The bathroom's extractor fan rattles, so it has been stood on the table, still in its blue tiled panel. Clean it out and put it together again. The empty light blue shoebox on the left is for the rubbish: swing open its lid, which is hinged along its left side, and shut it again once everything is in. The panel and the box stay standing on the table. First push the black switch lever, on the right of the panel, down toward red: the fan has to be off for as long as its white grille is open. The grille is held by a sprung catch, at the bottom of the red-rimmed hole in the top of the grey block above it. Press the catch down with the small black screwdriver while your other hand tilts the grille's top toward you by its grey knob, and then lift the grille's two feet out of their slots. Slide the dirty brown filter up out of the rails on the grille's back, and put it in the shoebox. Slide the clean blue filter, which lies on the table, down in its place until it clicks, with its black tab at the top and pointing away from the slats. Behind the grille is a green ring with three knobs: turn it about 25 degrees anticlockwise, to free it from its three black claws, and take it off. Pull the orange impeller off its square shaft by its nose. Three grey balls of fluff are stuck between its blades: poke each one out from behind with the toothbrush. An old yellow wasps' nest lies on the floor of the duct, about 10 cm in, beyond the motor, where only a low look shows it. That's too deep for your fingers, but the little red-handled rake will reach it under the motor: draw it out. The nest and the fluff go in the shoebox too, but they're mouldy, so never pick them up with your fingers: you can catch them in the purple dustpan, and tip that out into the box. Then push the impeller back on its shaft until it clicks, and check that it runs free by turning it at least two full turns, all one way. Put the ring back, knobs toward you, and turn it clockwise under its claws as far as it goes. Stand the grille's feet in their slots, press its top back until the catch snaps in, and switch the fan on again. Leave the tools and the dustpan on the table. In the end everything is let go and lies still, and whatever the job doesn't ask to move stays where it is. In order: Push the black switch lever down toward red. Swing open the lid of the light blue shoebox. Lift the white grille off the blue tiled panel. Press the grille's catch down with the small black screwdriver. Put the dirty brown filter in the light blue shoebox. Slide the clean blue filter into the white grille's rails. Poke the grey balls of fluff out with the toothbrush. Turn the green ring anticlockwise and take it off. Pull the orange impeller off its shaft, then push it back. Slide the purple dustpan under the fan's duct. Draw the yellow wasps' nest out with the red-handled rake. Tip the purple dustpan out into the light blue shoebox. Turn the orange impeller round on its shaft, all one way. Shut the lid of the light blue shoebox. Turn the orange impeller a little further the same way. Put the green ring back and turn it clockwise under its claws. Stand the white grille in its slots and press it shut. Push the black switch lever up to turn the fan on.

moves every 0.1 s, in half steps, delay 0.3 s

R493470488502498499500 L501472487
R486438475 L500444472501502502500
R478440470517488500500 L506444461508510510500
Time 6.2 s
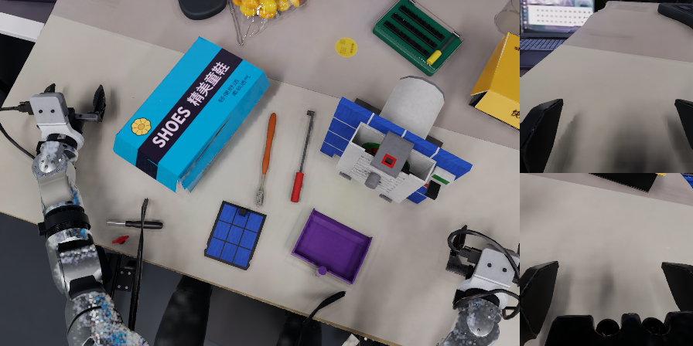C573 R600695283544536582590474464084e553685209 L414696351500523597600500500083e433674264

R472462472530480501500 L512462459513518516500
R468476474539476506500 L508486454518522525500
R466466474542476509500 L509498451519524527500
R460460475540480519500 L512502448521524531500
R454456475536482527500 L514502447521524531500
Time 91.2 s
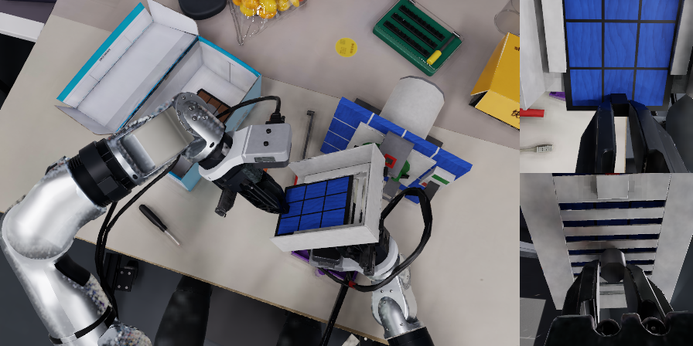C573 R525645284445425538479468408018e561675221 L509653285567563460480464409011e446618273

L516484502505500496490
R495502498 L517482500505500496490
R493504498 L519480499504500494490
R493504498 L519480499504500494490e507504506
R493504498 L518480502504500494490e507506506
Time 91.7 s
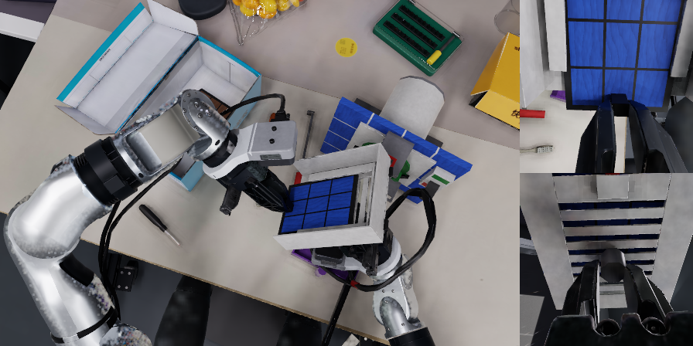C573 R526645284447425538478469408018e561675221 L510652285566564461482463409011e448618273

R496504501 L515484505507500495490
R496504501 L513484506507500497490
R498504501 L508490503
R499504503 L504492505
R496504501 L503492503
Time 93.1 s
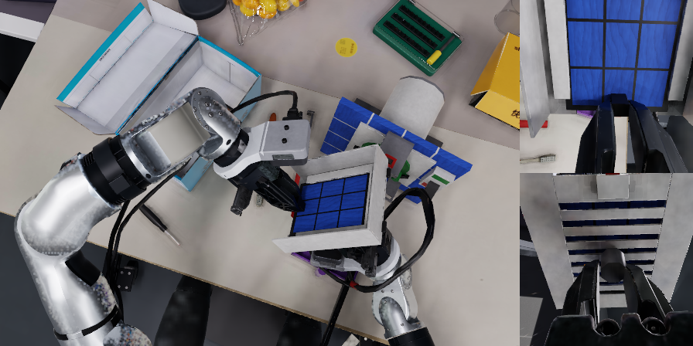C573 R526645283446424537479469407018e561675221 L514649285567564462480466408011e450618274

R497506503 L503496501
R496506501 L503496501501500497519
R497506503 L503496501501500497519
R497506503 L500498500499500498515
R503504507
R505504507
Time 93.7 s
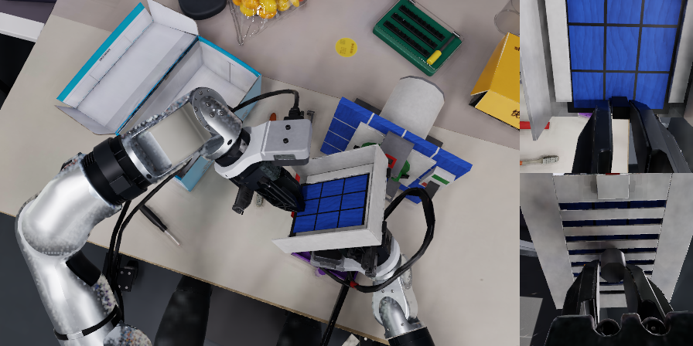C573 R525645283445425536480470407018e561675221 L514648285568564463480467408021e450618274

R505504507
R505504507
R505504507 L485490506
R505504507 L471478513
R503504507 L460470524
R504504505 L457470527
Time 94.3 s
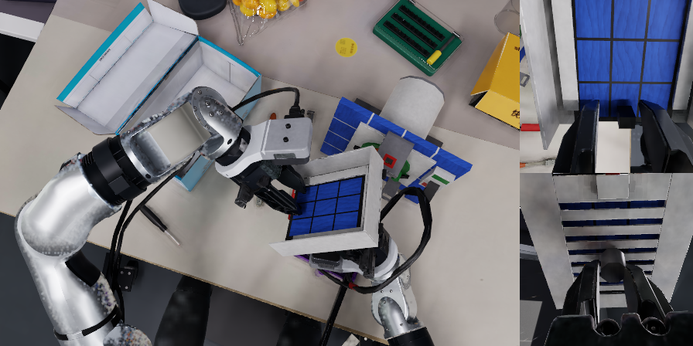C573 R525645282445425536481470407018e561675221 L514648285568563463479467408029e450618274

R524508489492500514490 L470482518
R543514473487498528490 L484494513
R554512462486496540490 L504522526505484502500
R548504462487496544490 L517542545509470501500
R538502470488494541490 L527558552510464498500
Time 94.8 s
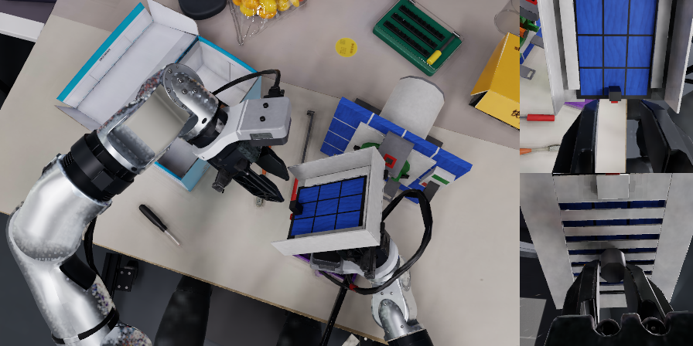C573 R527647282448424539481465408018e561675219 L508641288568562462479467408029e449617273

R531500475487494539490 L530560550512466498500
R522500481490494530490 L527548541511474496500
R519502482490494530490 L524548540511474496500
R518504485490494530490 L523552543513472495500
R516506485490494530490 L522550539512476498500e496540517
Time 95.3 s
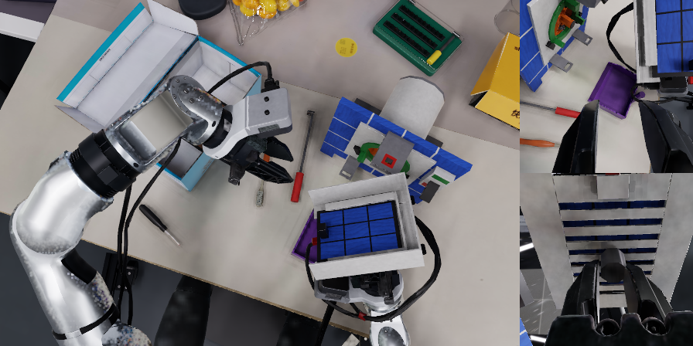C573 R535649275469417546496452412018e560678209 L512652298574564482500473404029e448620275

R514506486488492530490 L520550540514474497500e494544517
R516510485487492533490 L519550544517472495500
R513510489487492528490 L516538535517478495500
R515512488486492531490 L515542533517474493500
R516516487486490536490 L511552534519468495500
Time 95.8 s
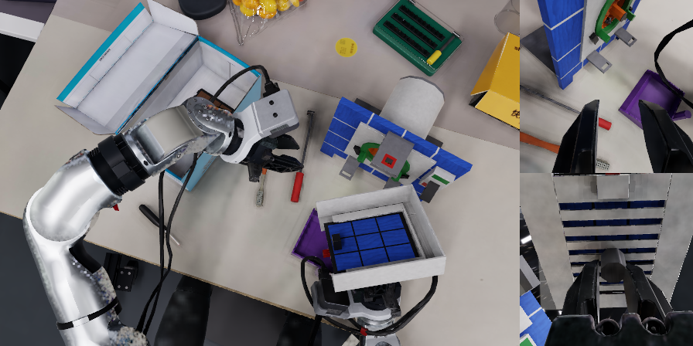C573 R539650272485416552510447416018e559679204 L515665308577564503520480404029e447628278

R521522488482488541490 L508560531519462493500
R522524489482488541490 L504552526519462493500e488558507
R525526488483488543490 L501542519517460493500e488560502
R528530489481488544490 L498530516519460495500
R533532491481488544490 L497516510519460495500
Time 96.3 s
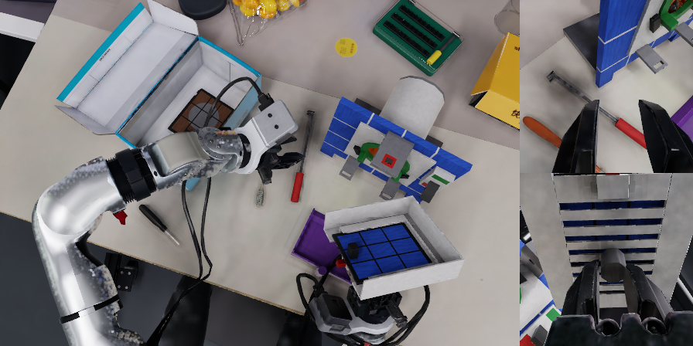C573 R543653269503420561529443423018e558679199 L516679316573561529543491410029e445637280

R536534493481490544490 L493520503517460493500
R538538494481490544490 L490520495513460495500
R541540495481490544490 L488516492509460496500
R546542497481490544490 L485510489507458497500e507548497
R553544499480490542490 L482510486505458496500e509552495
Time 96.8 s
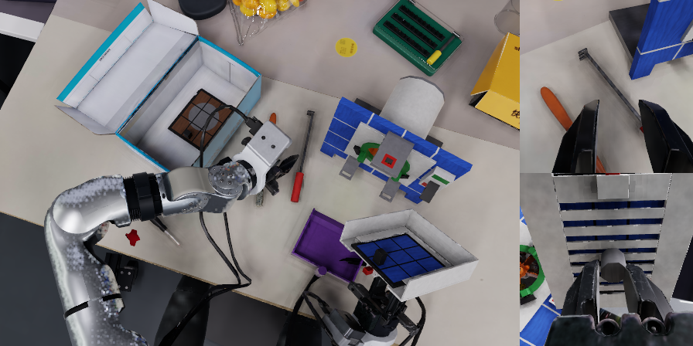C573 R550659268522434572551445434018e558677193 L513690319560557557570498429029e444648280

R558546501478492543490 L480500486505458496500
R562544504479494545490 L481490490505458496500
R567542506479494545490 L477494485499458498500
R569540507479496545490 L474496482496458500500
R573536510479496545490 L469494482492460501500
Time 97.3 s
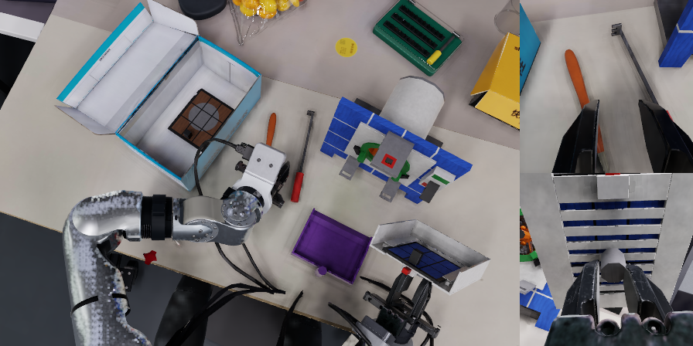C573 R561668268534454582570455445018e560672190 L508695316537555575589500455029e446658279

R573532512481498544490 L467492483487460501500e513526495
R573526517481498544490e513472499 L478492487491476499500e506522493
R573520521481500544490 L493490492497490499500
R570516524481500544490 L500488500
R566518526480500542490 L503492497
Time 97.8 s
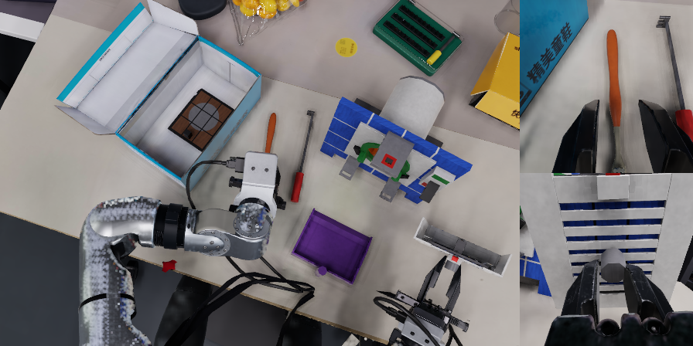C573 R575676271541480589584471454018e564665189 L502695314511560579599500485029e450662279

R544512515487500528490 L505494496
R539514513486502525490 L503494497
R535516512485500523490 L505494496
R538514515487500522490 L505494496
R528520506491502516490 L505494496e498512494
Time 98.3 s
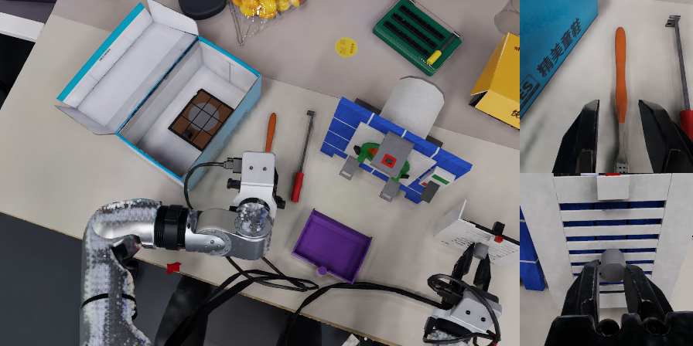C573 R587680276543505590590491458018e567660192 L501694314508561579599501489029e450664278

R518518502497502508490 L506494498e498514494
R513516499 L506492498
R511514500 L503490501
R511512500499500498490 L502494499
R508512499 L504494499
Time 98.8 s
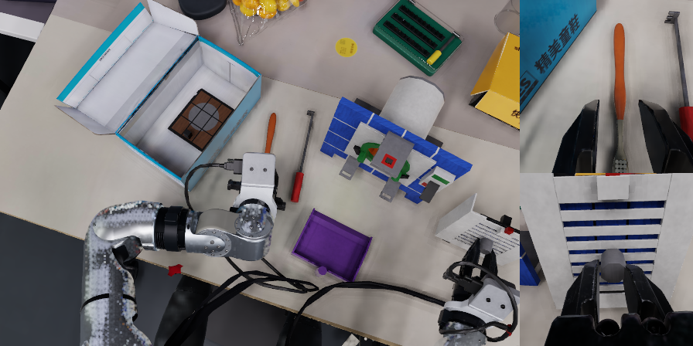C573 R591685278541517590591500458018e568659194 L501695313509562578599500489029e450665278

R508512499499500498490 L504494499
R508506499 L504494499
R507504497 L504494499
R505504496 L504494499
R505504496 L504496499
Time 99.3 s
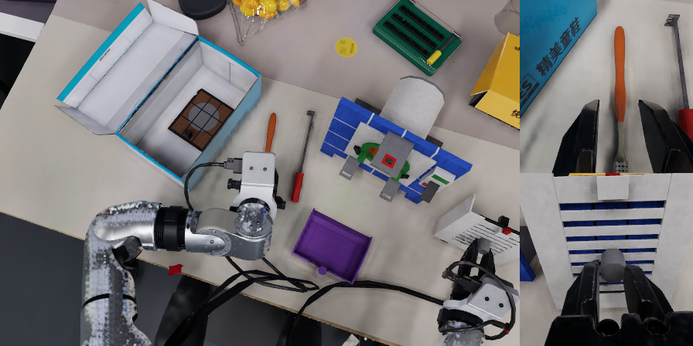C573 R592688279541518590591501459018e567662194 L501694313509561578599500489029e450665278

R505504496 L503496497
R505504496
R505504496
R505504496
R503504497
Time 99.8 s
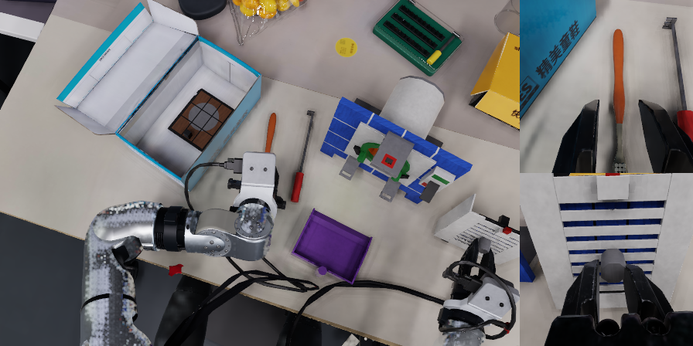C573 R592688279540517590591501459018e567662195 L501694313509560579599500488029e450665278

R503504497
R501504497
hold
hold
hold
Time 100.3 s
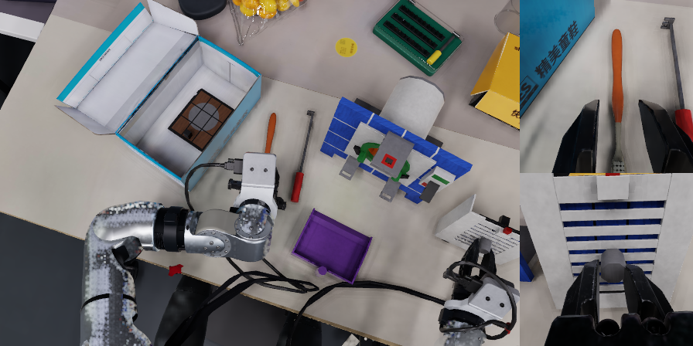C573 R592688279540517590591501459018e567662194 L502694313510560579599500488029e450665278

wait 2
R502502499498500501519 L501516513
R502502499498500501519 L502532523
R493496483498500501516 L502542532500500500500
R487486471 L503544529
R480474465 L502538527
R477464468509500501500 L503534525
R485470482509500501500 L501522514e503516492
R491474499509498501500 L500512506e502514493
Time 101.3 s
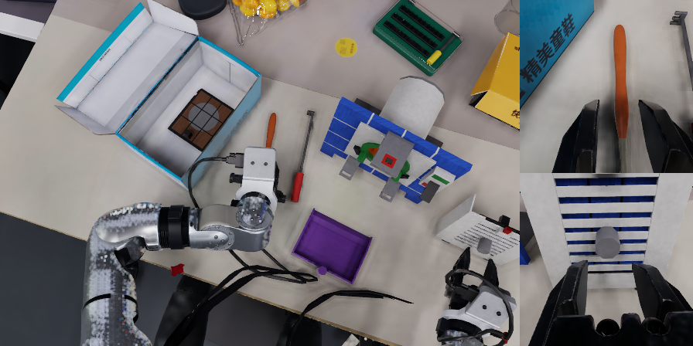C573 R591690274541521589591499458036e567659192 L502700318510560579599500488029e451667277

R485478512509494486500 L501502504502502499471
R474482516510490470500 L500496506502502499471
R461482522511486457500 L500470500500504500484
R457484523508486454500 L499440498500506500489
R454484526507486452500 L501440487499522498489
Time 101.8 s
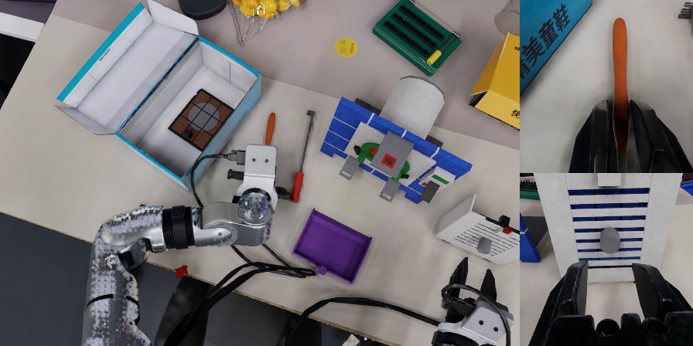C573 R588686271541517590591498459036e567657189 L502703320510560579599500487014e451669276

R453486529507486452500 L502458478497536499489
R452490532507486452500 L499472470497544499490e446484489
R452490532505486453500 L503476464497548499490e449486484
R450492532505486453494 L505472464499548496490
R450492530505486453494 L502466467501546497490
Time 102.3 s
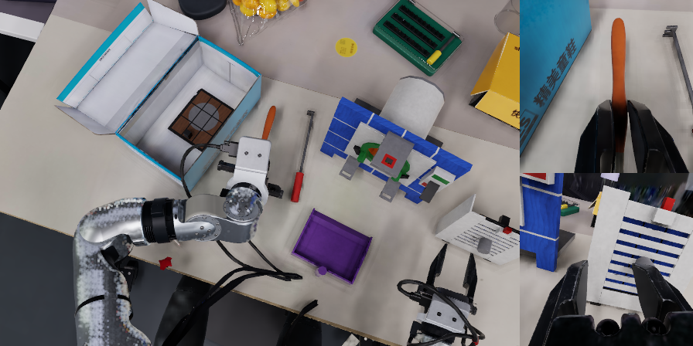C573 R579683276535498594589470466036e565664192 L500694319520560578597501475012e445663277

R448492531507486452500 L502476461497548499490
R450492530507486452500 L501480459497548499490
R448492533507486452500 L497484460497546499490
R450492532506486455500 L496484463499546498490
R449492535506486455500 L493484466499546498490
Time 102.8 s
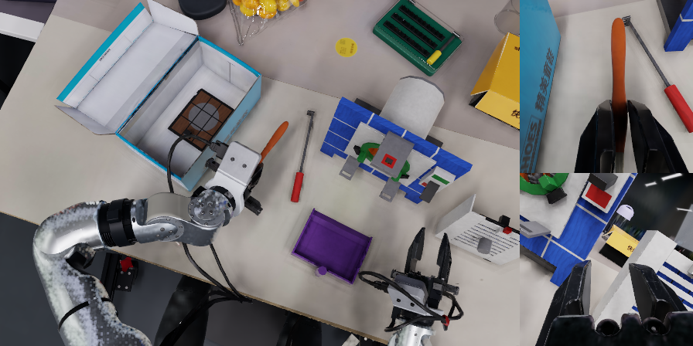C573 R569681283522484596577443472031e564669197 L499689312545560566582501443012e434657273

R449492535508486454500 L491484467499546498490e468476472
R452492536508488454500 L490488468499546498490e472478472
R454494535506488455500 L487486471502546499490
R468496523504492471500 L484484476504544499490
R483498511503494486500 L484488474502544499490
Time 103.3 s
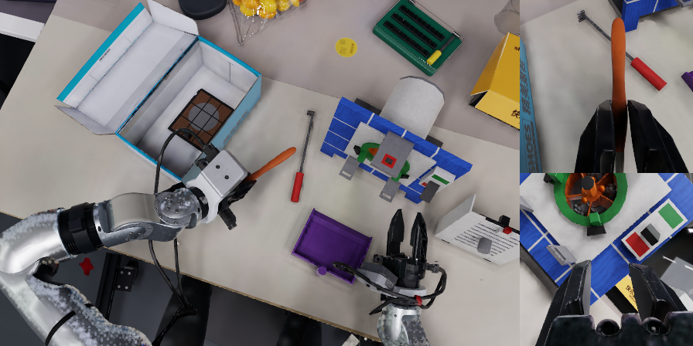C573 R559680291506473596556421475031e564673204 L497687304565560546559499419012e425650268

R493498503 L480490476501544497490
R493492505 L476490477502544499490
R493490505 L474492478502544499490
R493490505 L472492477502542499490
R494492502 L470496477500538500490
